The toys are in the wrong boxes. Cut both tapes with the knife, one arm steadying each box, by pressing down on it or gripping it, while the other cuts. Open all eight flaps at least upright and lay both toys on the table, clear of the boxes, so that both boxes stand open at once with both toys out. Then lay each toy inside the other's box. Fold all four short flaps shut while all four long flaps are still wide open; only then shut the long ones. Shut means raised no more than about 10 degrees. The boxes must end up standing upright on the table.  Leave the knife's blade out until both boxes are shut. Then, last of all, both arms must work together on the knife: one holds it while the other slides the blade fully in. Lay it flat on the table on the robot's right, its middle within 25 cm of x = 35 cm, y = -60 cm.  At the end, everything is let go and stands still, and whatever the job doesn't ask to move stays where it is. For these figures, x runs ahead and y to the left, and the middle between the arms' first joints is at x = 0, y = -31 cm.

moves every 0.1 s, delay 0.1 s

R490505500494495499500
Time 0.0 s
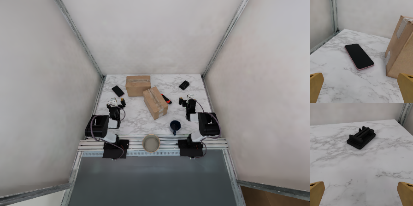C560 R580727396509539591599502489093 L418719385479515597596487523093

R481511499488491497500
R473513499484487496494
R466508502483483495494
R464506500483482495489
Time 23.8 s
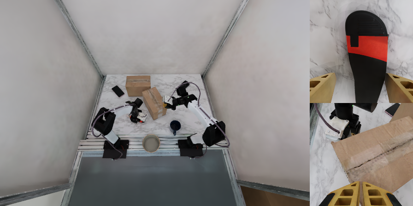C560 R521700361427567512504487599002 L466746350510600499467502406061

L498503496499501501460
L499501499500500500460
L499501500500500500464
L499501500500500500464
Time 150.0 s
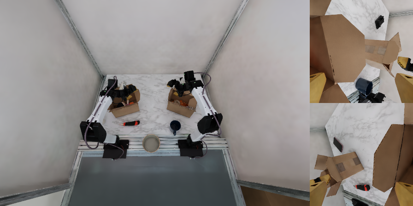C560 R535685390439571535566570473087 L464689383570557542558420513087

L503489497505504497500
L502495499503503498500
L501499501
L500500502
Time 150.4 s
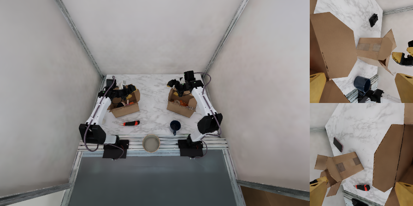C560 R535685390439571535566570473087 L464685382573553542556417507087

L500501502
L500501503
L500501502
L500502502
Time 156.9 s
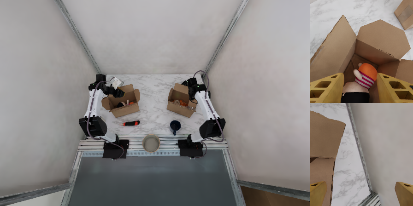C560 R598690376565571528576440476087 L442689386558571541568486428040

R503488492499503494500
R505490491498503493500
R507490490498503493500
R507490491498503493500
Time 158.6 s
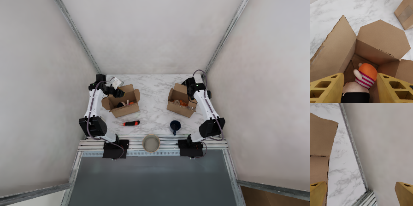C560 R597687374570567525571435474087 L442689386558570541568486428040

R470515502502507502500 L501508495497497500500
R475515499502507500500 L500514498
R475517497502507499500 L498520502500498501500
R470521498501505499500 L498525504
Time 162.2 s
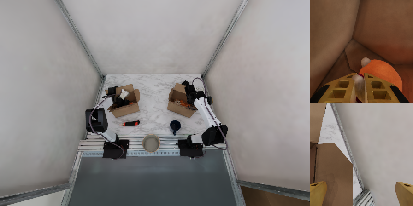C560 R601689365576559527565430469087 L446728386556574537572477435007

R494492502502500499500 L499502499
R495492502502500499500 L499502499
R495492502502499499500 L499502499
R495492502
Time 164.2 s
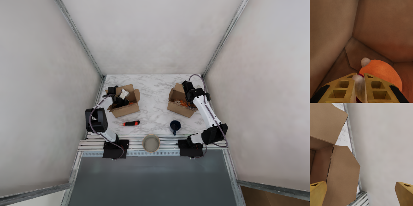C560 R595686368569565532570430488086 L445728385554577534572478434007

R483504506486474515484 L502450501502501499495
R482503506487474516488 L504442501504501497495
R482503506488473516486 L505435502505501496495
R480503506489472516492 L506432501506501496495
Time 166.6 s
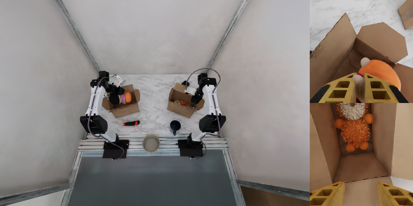C560 R583695372501599510547490588041 L444686386552577537574480436006

R489501497498495510500 L506489499503501496495
R490501498499496509500 L503499502
R491502498499497508500 L501504502
R491502499499498507500 L500504502
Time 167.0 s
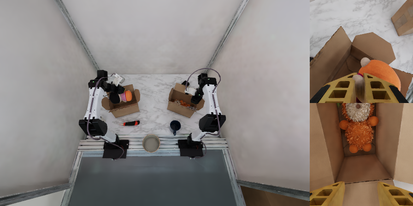C560 R583695371498600509544493590041 L446680385556573540573480435006

R492502499499499506500 L500504502
R494502499499499504500 L500504502
R497502500 L499504502
L499504502
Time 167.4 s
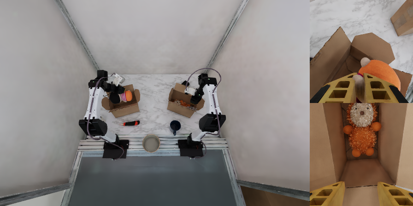C560 R581696371492599508543496590041 L446680385556572540573480435006

L499504502
L499504502
L499504502
L499504502
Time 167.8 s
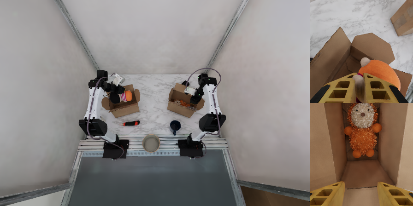C560 R580696371492599508542496591041 L446680385556572540573480435006

L499504501
L499504501
L499503501
L499503501
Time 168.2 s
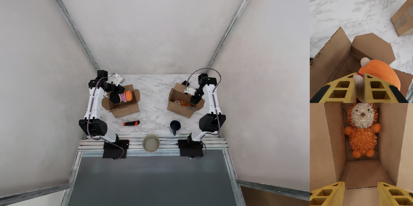C560 R580696371492599508542496591041 L446680385556572540573480435006

L499502501
L499502501
L499502501
hold
hold
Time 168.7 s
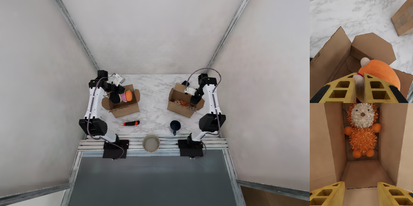C560 R580696371492599508542496591041 L446681385556573540573479435006

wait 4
R504503504502500495500 L509491494497498499496
R506506508503500491500 L520481488494495499496
R508508513505500488500 L528473484492493499496
R508506519509500486500 L532468478491491499496
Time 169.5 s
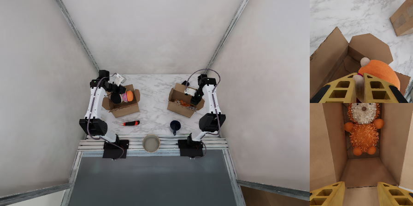C560 R582698370496600506543497590041 L450679384556573538573478436006

R505505522510500486500 L529471473490488499496
R504504523511500486500 L526478470488486500496
R504504523511500489500 L525484466490486500496
R504507522511501492500 L525484464493487500496
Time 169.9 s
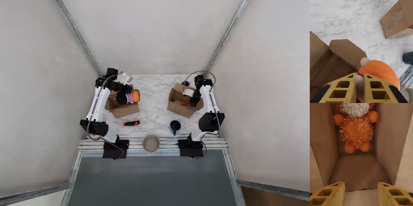C560 R583702373507599508540489591041 L463675379555577534576471442006

R503509522510501495500 L524486462494488501496
R501511521509500497500 L525493464496489500496
R500512520509500498500 L526501468497491499496
R499515518508500498500 L527505473499491498496
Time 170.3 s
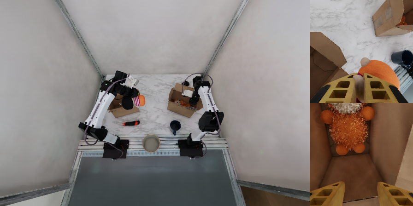C560 R585707376511599511540485590041 L474673368553579531579468448006

R499516516507500498500 L529504482504493496496
R499515515507499499500 L530502488507494495496
R498515514507499499500 L531503491508495494496
R498510514507499499500 L521496498508495494496
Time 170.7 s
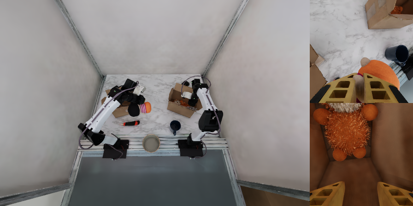C560 R585715376512599510540486590041 L485681359552581527579466450006

R498510512506499499500 L520499502509496493496
R498512511505498500500 L520504505510496493496
R497517508504498500500 L525512503510498494496
R497517508503498501500 L527515506509498494496
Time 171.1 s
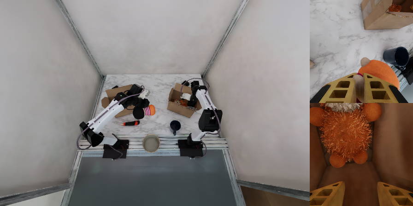C560 R585720376512599511540485590041 L493689357553580528579465449006

R497515510503497501500 L526514512509497493496
R498513512503496502500 L525516518509496492496
R496508512503496502500 L520509517508496493496
R496508511503496502500 L518515516506496495496
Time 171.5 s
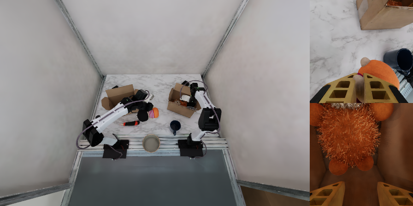C560 R585726375512599508539488591041 L499698357556578529577465447006

R496508511502496503500 L518519515505497496496
R496511510502496504500 L518527514504497498496
R496508510502496504500 L514520511504497498496
R496508509503497503500 L513520510504497499496
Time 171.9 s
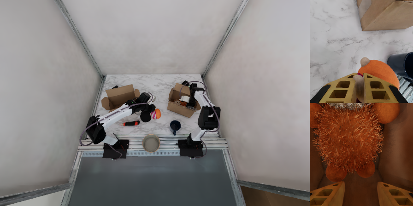C560 R585729376511599506538490592041 L504709358556578529577464447005

R496508510504498503500 L512520510504497498496
R497508510504498502500 L511518510503497499496
R497509511504498502500 L510523510502497499496
R498509511504498502500 L510519510503498499496
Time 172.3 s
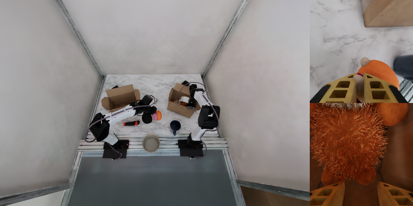C560 R585732376510599506537491592041 L506718359554579528578465448005

R498508510504498502500 L510514509504498498496
R498507510504498502500 L507512507504498498496
R497506511504498502500 L504509506504498498496
R497506510504498502500 L502508506503497499496
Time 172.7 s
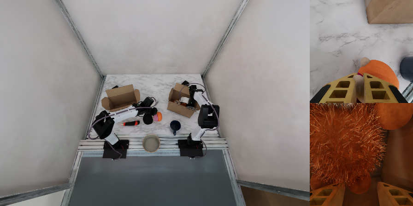C560 R585734376510599506537490593041 L507725359554579528578465448005

R497505510504499502500 L502508506503497499496
R497505510504499502500 L502506506503497499496
R497503510504499502500 L502503505503498499496
R497502510504499502500 L502502506503498499496
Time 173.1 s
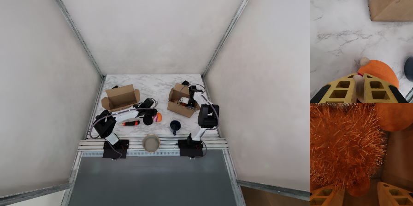C560 R585736376510599506537490593041 L507729359554580528578465448005

R497501509504499502500 L502503506503498499496
R497501509504499502500 L502506505502498500496
R497501509504499502500 L501505505502498500496
R497500508503499502500 L501505504502498500496
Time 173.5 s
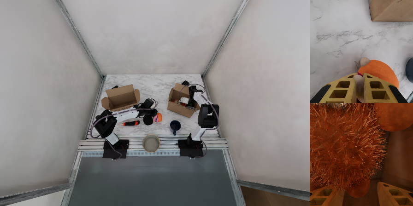C560 R585736377510599507537490592041 L508730360555579528578465448005

R497500506502499502500 L500504503
R498500504 L499504503
R499499503 L499504502
R499499503501499501460 L499504502
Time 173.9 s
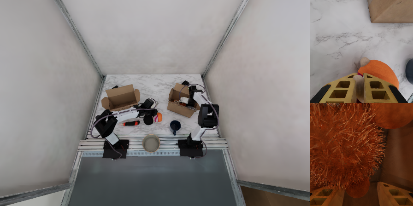C560 R585736378509599508536489593041 L508730360555578529578465448005

R500499502501499500460 L498504502
R500499502501500500475 L498503502
R501498500500500499478 L498503501
R501498500500500499479 L498503501
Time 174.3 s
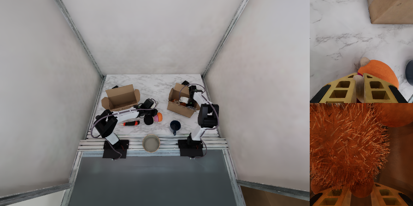C560 R584737378508599509536489593022 L508730360555578530578464448005

R501499499500500499479 L497503501
R501499500500500499479 L497503501
L497503501
L497503501
L497502500
L497502500
L498502500
L498502500
L498502500
L498502500
L498502500
L498502500
L498502500
L498502500
L498502500
L498502500
L498502500
L498502500
L499502499
L499502499
L499502499
L498501500
R500492500501501500490 L499501499500500501536
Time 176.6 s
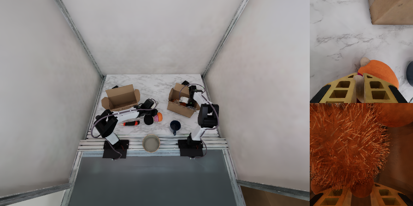C560 R585737379508599509536489593021 L508730361555578531578465449005

R500485500502501500490 L499501499500500501536
R500479499503501499490 L500501497499501500525
R499474497 L505495496498502497500
R499468493 L507491496498502496500
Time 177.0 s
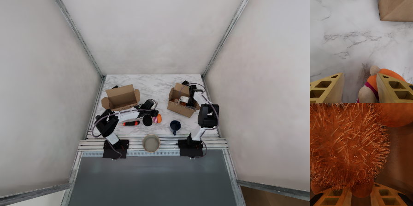C560 R585735380509599511536487593021 L506733361550580533581470450040

R499462490500501500490 L508490497498502495500
R498457485497501500490 L507490498499502495500
R498455481495502501490 L507490499499501496500
R498452480495502501490 L499478494499501497500
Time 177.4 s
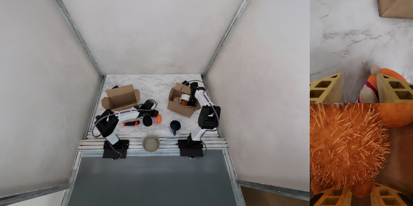C560 R585726380510599512536485592021 L506734361550580531581469450040

R497451479495501501490 L490466491498501498500
R498449479495501501490 L486451491500500497500
R497449479495501501490 L488440494503500495500
R497452480496501501490 L493450501504499495500
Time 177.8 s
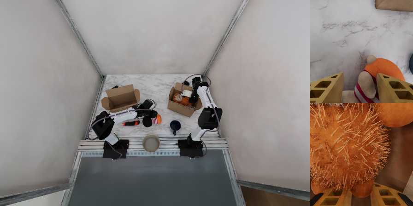C560 R586711381510599512536485592021 L503728356551582527580467449040

R498460481496502501490 L496467504504499497500
R498469482495501501490 L498483505502499498500
R498482482494501501490 L499488505502499498500
R497487485495501501490 L501486507504499497500
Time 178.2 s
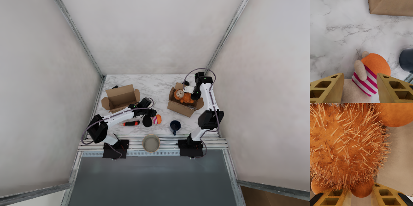C560 R586698380510598515536482592021 L501721355551581528580467449040

R498491488496501501490 L502485508504499497500
R498490492498501501490 L503485508504499497500
R498490494499501502490 L503486507504499497500
R498492494499501502490 L502490505503500497500
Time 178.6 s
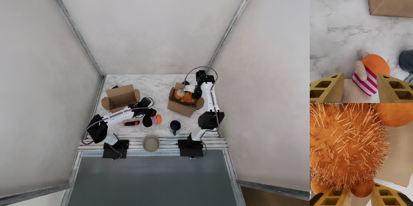C560 R586694380510598516536481592021 L502719356552580529580466450040

R497492494 L501495503
R497493494499500502490 L501498503
R497493494 L502499501
R498496494498501502490 L502499501
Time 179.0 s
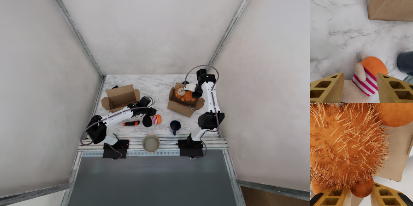C560 R586690380511598519536479591021 L501718357553579530579466449040

R497497493 L502499501
R497500493497500501490 L502499501
R497502493497500502490 L502499501
R498502493497501502490
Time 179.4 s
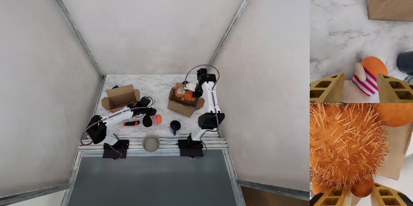C560 R586689381511597520536478591021 L501717357553579530579466449040

R498502493497501502490
R497501494497500501490
R497501495
R498501497
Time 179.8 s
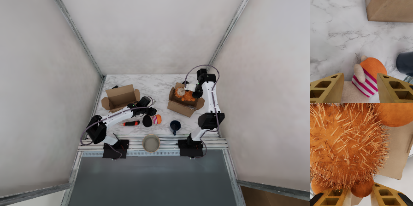C560 R586689379510598518536480591021 L502717357554579530579466449040

hold
hold
hold
R494493498503507505490 L498491499499497507500
R490485496505513510490 L496481497498493513500
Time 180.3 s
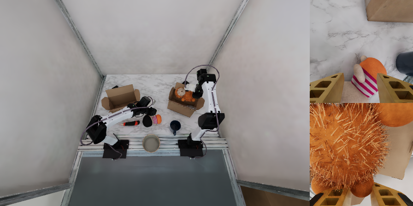C560 R585690379510598517536481591021 L502717357554579530579466449040

R484481496507519513490 L489473498496491517500
R479477496508522514490 L479481496494490522500
R475478497507524514490 L468493497491488525500
R471478497508525514490 L463497500491488526500
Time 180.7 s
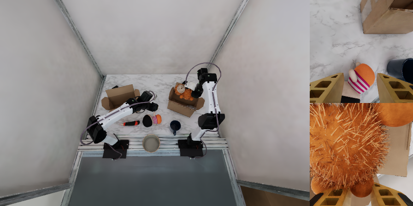C560 R582687379504598519554482582021 L504700360549579536582471451040

R463478499507525515490 L462495503493488523500
R458479500507525516490 L460493508495489521500
R454478502507525515490 L457497510496489520500
R453480504506525515490 L454500513496488519500
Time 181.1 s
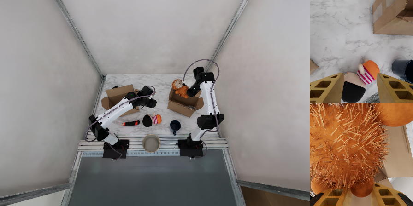C560 R571683379497597523573487567021 L498691363537585538589480458040

R464484504504521512490 L461507508495491517500
R464488506503520512490 L462509505496492517500
R462493508501521512490 L461510505496493517500
R463496509500518510490 L464510505496494516500
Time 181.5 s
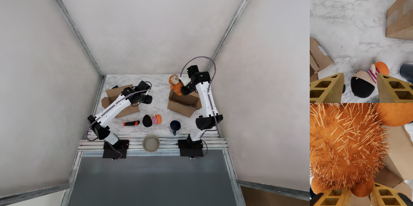C560 R559678379491596528586493551021 L489687367528587541593486466040

R460498510500518510490 L461509505496494516500
R459500510499520510490 L460509504496494516500
R462500510499519509490 L462510502496494516500
R460505511498519508490 L460508502496493516500
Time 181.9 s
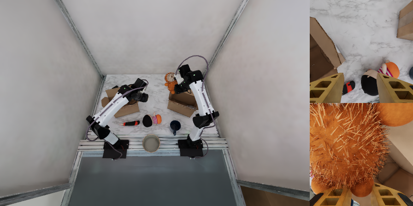C560 R546678380487595527593503536021 L481685370520588542595492471040

R461509511497520507490 L458507501496493516500
R466510510497518506490 L460506501495494515500
R466515510496518505490 L469508498495496513500
R466518510495519505490 L479509496496497511500
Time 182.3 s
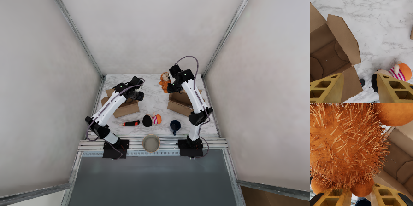C560 R534681382485596523597511520021 L472684372512589543597498476040

R469516510496517504490 L486511494496498510500
R468521510496518505490 L487511494496498509500
R468524510495519505490 L488511494496498509500
R472521510497517505490 L488511494495499509500
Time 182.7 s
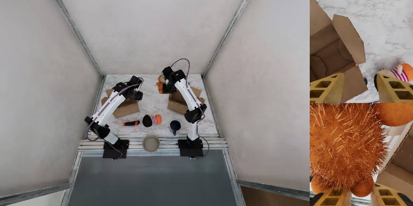C560 R526688382486597518599514502021 L470684372510590543597500477040

R469528512496517505490 L490511495496499508500
R466531514496518506490 L494509496496499506500
R470529513496516506490 L497507498498500504500
R468535512495517506490 L499505499
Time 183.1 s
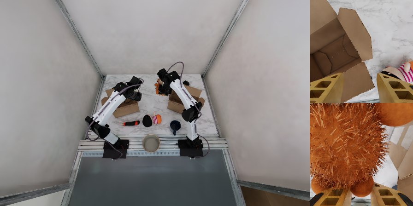C560 R518695383485598513597517484021 L468685371504591541597506478040

R468538512494518506490 L500502500
R471533511495516505490
R468536511495516506490 L501502500
R467538511494517506490 L501502500
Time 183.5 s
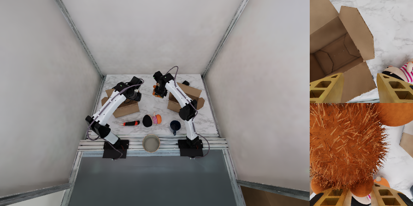C560 R511704385483598508592519467021 L467686371502591540597507479040

R471534510495515506490 L501502500
R469537510495516506490 L501502500
R468539509494518507490 L501502500
R471534508495515506490 L501502500
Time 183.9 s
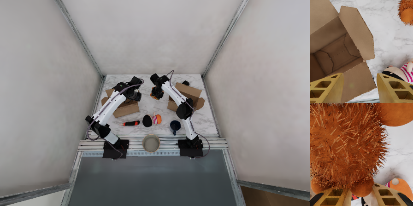C560 R504713386480598504585520450021 L467686371502591540597507478040

R471537508496511505490
R473536507497508505490
R475534507498505505490
R480527505499503504490
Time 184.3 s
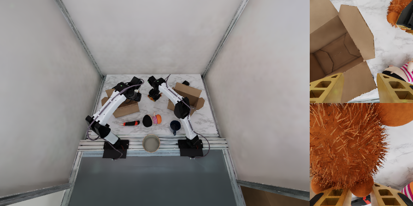C560 R498722388476597501577520439021 L467686371502592540597507478040

R486525503
R492524501501500501490
R494524500
R494519501502499500490
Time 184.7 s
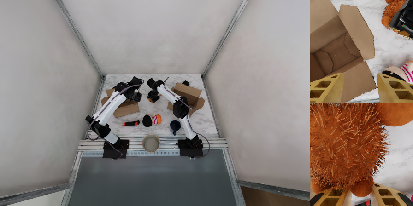C560 R496729388475597499575519436021 L467686371502592540597507478040

R493514502
R493513502
R494515502
R495516501
